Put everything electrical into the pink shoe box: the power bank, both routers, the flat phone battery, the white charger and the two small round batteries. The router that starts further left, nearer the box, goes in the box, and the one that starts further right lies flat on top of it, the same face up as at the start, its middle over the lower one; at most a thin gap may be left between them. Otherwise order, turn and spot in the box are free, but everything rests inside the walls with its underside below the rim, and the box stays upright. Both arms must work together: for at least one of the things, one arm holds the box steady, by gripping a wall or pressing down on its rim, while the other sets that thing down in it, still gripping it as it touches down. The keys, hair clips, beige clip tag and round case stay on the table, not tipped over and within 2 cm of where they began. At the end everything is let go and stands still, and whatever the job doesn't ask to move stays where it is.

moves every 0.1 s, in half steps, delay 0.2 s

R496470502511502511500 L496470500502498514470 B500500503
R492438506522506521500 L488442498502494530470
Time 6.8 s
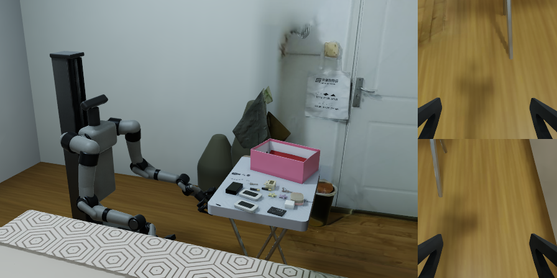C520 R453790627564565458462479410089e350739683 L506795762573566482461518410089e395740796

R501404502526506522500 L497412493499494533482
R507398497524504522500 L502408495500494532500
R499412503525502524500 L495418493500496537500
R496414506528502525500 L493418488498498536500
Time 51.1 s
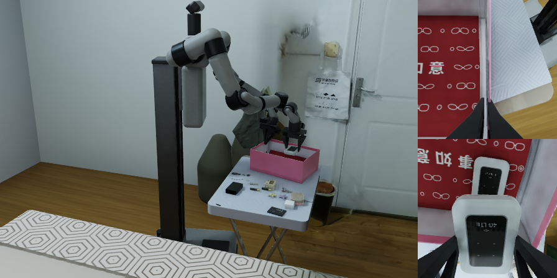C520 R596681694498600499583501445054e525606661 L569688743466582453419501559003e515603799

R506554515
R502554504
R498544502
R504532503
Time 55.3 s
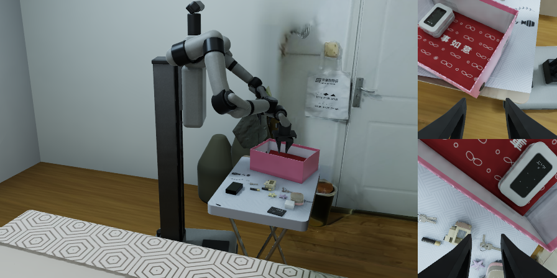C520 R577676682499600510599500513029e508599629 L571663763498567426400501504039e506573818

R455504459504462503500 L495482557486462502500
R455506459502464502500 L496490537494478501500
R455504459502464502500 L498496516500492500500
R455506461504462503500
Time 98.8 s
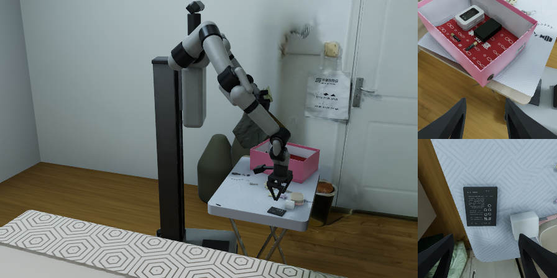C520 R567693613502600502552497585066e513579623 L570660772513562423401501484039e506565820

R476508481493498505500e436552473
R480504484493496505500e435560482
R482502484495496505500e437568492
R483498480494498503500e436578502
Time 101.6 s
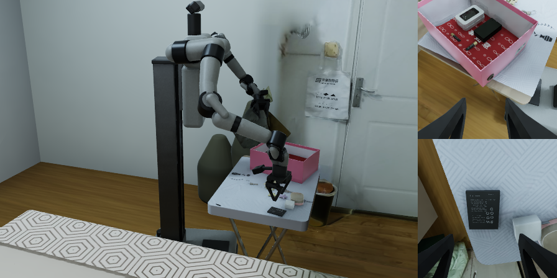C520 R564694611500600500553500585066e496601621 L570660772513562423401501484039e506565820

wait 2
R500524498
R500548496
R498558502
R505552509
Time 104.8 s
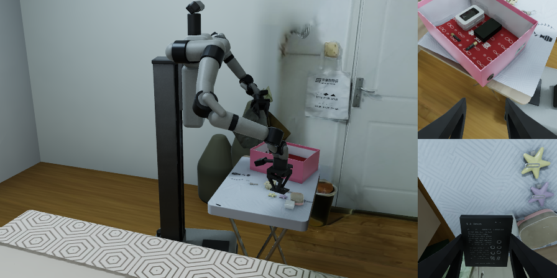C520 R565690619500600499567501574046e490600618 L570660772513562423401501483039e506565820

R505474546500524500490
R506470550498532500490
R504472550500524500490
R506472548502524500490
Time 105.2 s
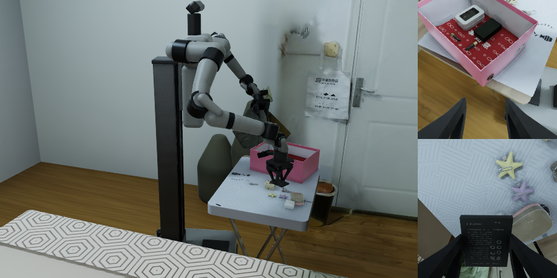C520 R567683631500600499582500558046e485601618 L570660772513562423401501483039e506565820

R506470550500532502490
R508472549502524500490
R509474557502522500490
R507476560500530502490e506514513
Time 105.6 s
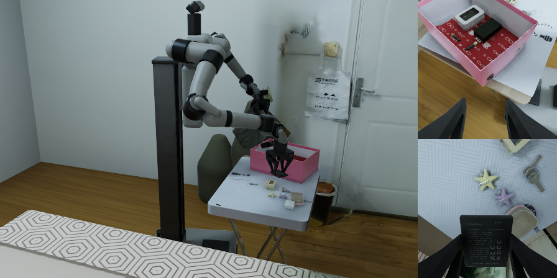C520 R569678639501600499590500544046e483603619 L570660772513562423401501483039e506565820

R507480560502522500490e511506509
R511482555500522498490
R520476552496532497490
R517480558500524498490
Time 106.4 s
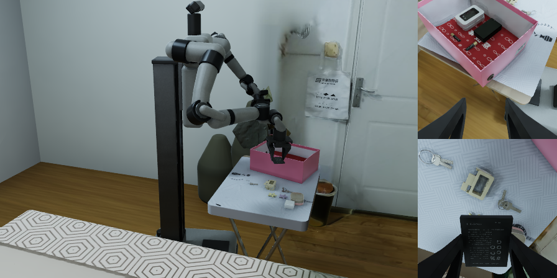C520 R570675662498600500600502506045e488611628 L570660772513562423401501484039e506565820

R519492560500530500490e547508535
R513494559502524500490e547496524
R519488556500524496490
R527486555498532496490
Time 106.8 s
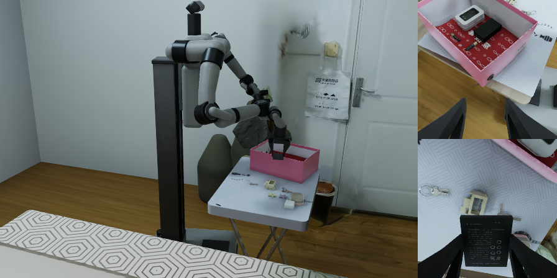C520 R573674674498600500599502485045e496613635 L570660772513562423401501484039e506565820

R517492558502522498490e550496534
R516492567504522498490e557488535
R525490557498532498490
R522488552500524498490
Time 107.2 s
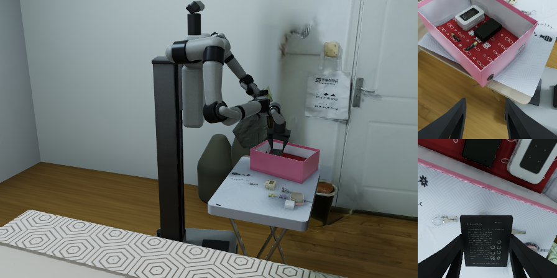C520 R574675684498600500595502469045e504613642 L570660772513562423401501484039e506565820

R518486568504522498490
R520492566500530496490e560480559
R515498557500524498490e552478550
R519504558502514498490
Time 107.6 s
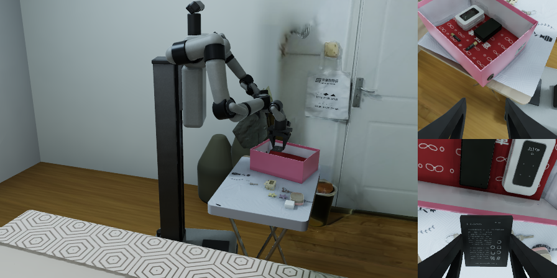C520 R576676696497600499586502448045e514612652 L570660772513562423401501484039e506565820

R523524554500512496490
R511540555500512500490
R502552546504504502490
R505556524
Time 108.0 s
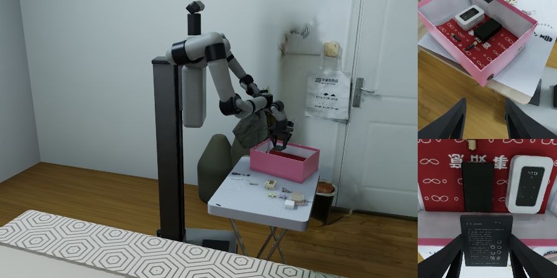C520 R579681706499600499581501442046e517614664 L570660772513562423401501484039e506565820

R501558510
R495550509
R497538506
R505526509
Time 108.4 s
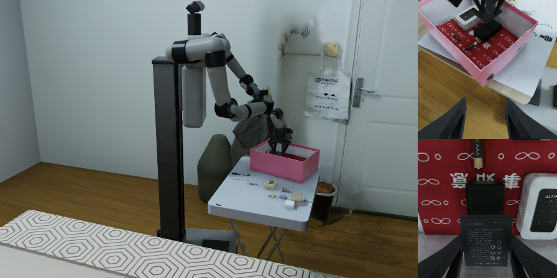C520 R579692707498600499581501441046e513619672 L570660772513562423401501484039e506565820

R505522505
R500520504
R498518504
R500514504
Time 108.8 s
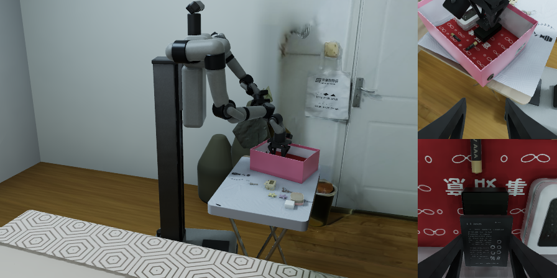C520 R580696707499600499581500442046e511620675 L570660772513562423401501484039e506565820

R502512504
R502510504
R500510504
R502508504
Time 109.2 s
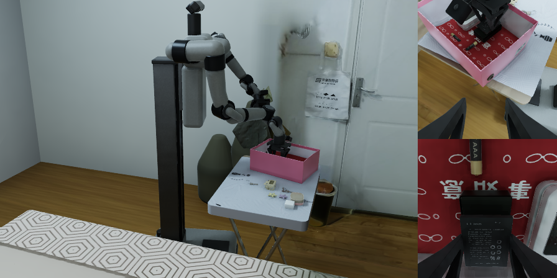C520 R580699707499600499581500442046e511621677 L570660772513562423401501484039e506565820

R502504504502500500516
R500500504502500500516
R500498504502500500512
hold
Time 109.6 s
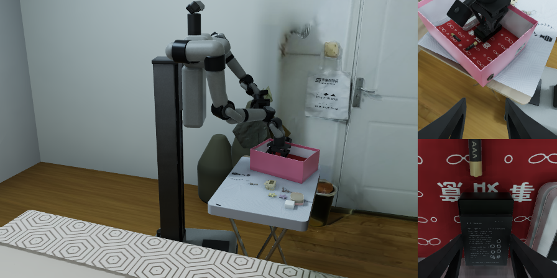C520 R580700707499600499581500442058e511621677 L570660772513562423401501484039e506565820

hold
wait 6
R500484500
R500468500
R502440498
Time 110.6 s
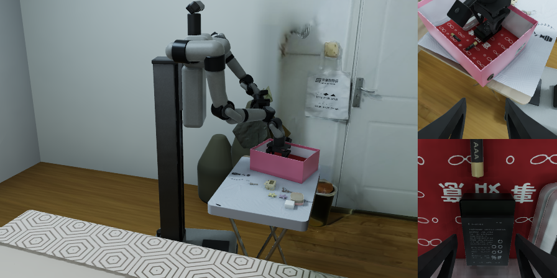C520 R580698709499600501581502442059e511620676 L570660772513562423401501484039e506565820

R505422487
R507408459
R508406431494500497500
R507442408495500495500
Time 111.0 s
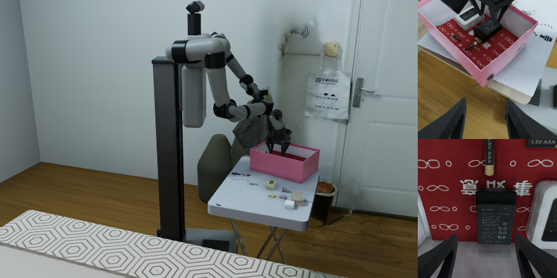C520 R579685709498600503581504442059e513618669 L570660772513562423401501484039e506565820

R505476407497496494500
R493500410500496498500
R487506439
R491504443500496500500e480488450
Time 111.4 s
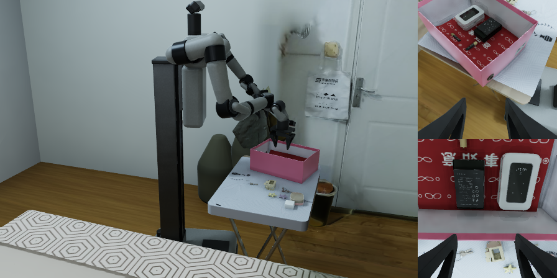C520 R581676693502600503583500444059e513613654 L570660772513562423401501483039e506565820

R495502438504492498500e473488443
R500498415503492496500
R500502430
R487508443500496500500
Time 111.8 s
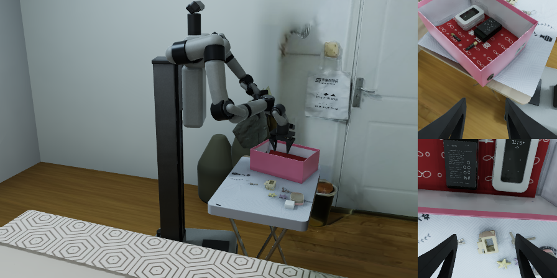C520 R581676679504600505585500447059e507613643 L570660772513562423401501483039e506565820

R489506441504492500500
R496502416504494498500
R494506436
R488508447502496500500e478484464
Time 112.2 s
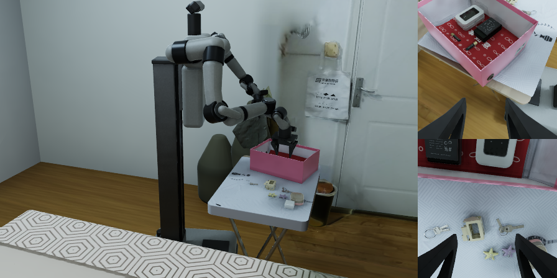C520 R581676667505600508587500450059e500612636 L570660772513562423401501483039e506565820

R489508445504492500500e473482463
R496502414502494498500
R496502436
R490508449502494500500
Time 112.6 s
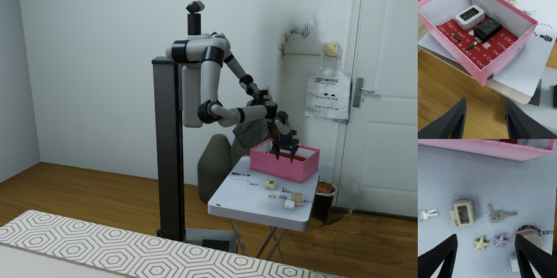C520 R580676657506599512589500454059e495610630 L570660772513562423401501483039e506565820

R491512443506492499500
R494508418504494498500
R493508438
R490512447500496500500
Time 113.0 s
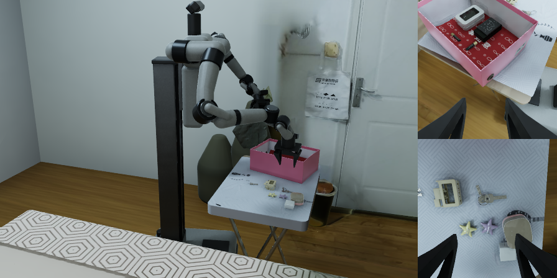C520 R580677645507598516591500458059e491609626 L570660772513562423401501483039e506565820

R491514441504494500500
R492514420504494500500
R493510438
R494518448502496500500
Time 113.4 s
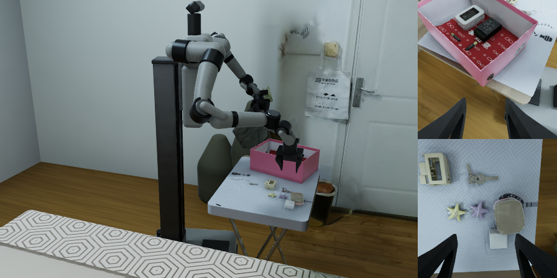C520 R579679634508598519593500462059e488607623 L570660772513562423401501483039e505565820

R494528448506494499500
R492532436504496500500
R497522454
R501522478
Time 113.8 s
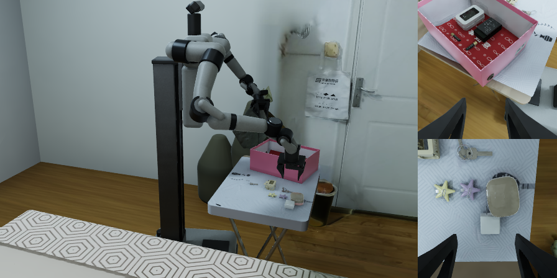C520 R577685622506597522594501466059e488606622 L570660772513562423401501483039e505565820

R507522491
R506524499
R500524498500498500500
R500518500
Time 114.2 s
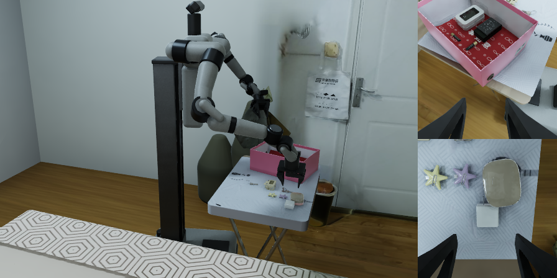C520 R578688620508597522594501465059e489606623 L570660772513562423401501483039e505565820

R502514498
R502514498
R500516498
R500516498
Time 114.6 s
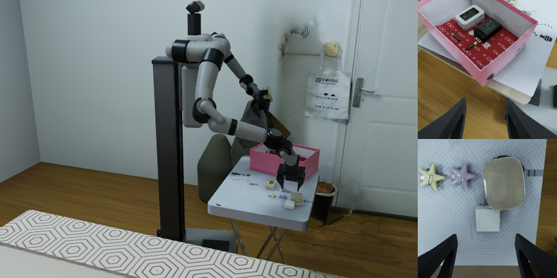C520 R578691621508597523594501466059e490607624 L570660772513562423401501483039e505565820

R500508498
hold
hold
R502500496
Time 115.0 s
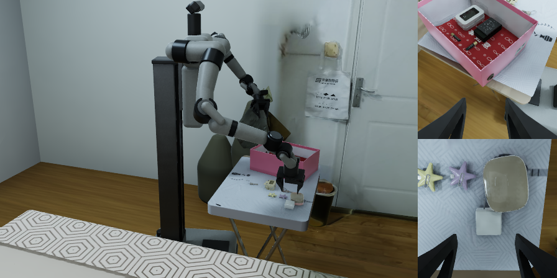C520 R578693621508597523594501466059e491608625 L570660772513562423401501483039e505565820

hold
hold
hold
hold
hold
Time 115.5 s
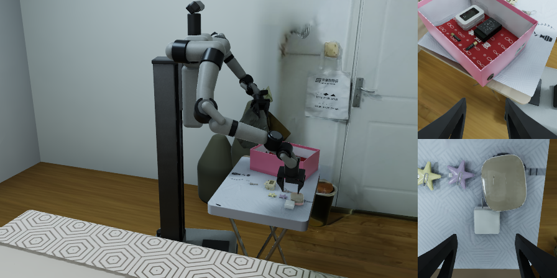C520 R578694620508597522594500467059e493609626 L570660772513562423401501483039e505565820

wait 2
R500522500
R500546500
R498558504
R501554508
R505542507
R511530505
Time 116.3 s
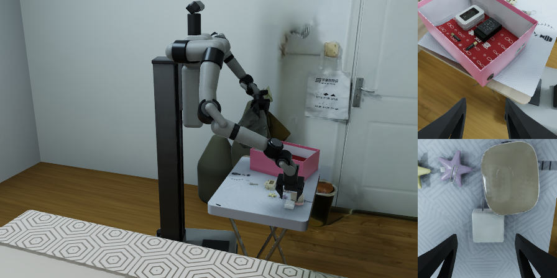C520 R577705620507597522594501466059e497610630 L570660772513562423401501483039e505565820

R510516503
R506510501
R504502498500500498465
R503498496500500498465
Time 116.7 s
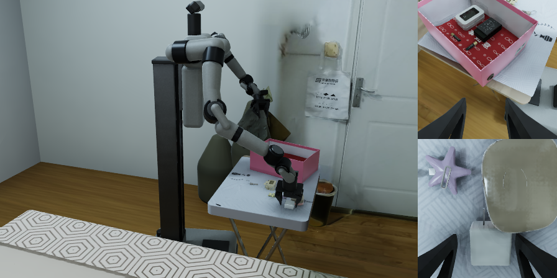C520 R577709621507597523594501467059e501611632 L570660772513562423401501483039e506565820

R502496496500500500477
R502496496500502500489
R502496496500502500489
R502496496500502500489
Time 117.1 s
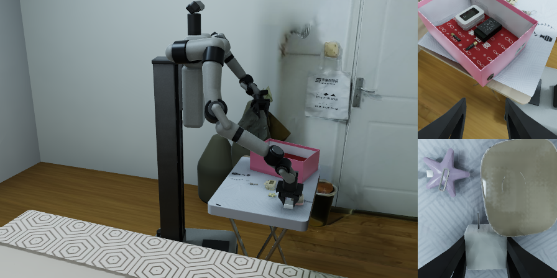C520 R578710621507597523595501468036e502611633 L570660772513562423401501483039e506565820

R493498479
R487496461
R488486469
R496476484
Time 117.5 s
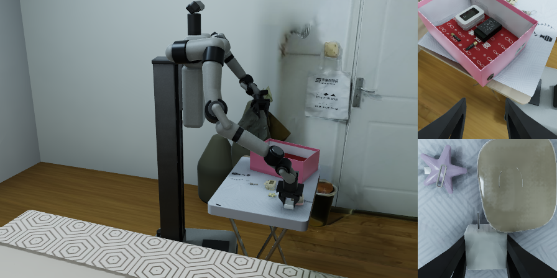C520 R577709619508597523594501467036e501610632 L570660772513562423401501483039e506565820

R499460494
R495452493
R487440490
R482434486
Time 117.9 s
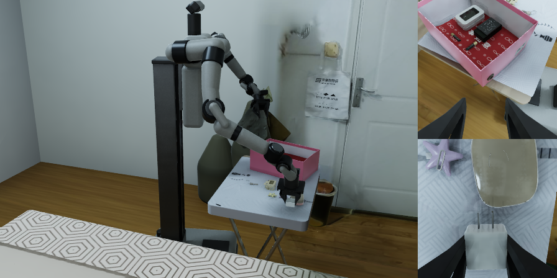C520 R579701616509597523594499467036e497609628 L570660772513562423401501483039e506565820

R487458492
R491486491
R490504497
R492504503
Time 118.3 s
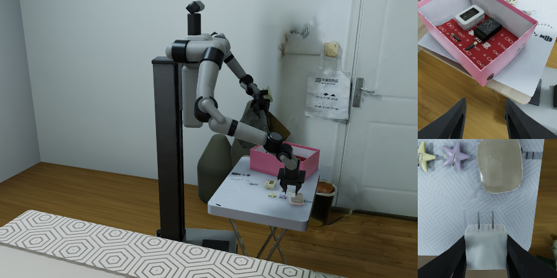C520 R577692613509597521595499468036e492606623 L570660772513562423401501483039e506565820

R494502503
R496502502
hold
hold
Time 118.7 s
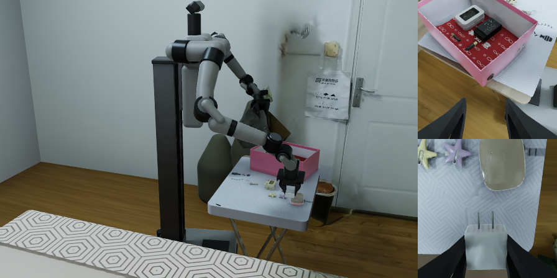C520 R576693613508597522595499467036e491606623 L570660772513562423401501483039e506565820

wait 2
R499490528
R501480556500504500490
R503474574
R500478570502504500490
R498480567
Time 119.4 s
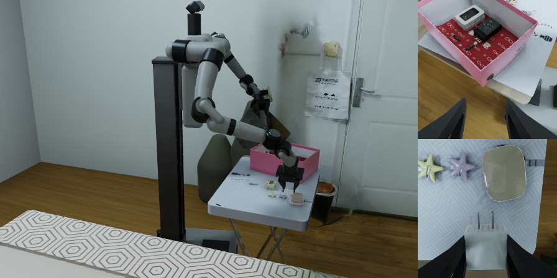C520 R577690622509597522594499465036e488607623 L570660772513562423401501484039e506565820

R498476571500504500490
R502484546
R501484542498502500490
R500482550
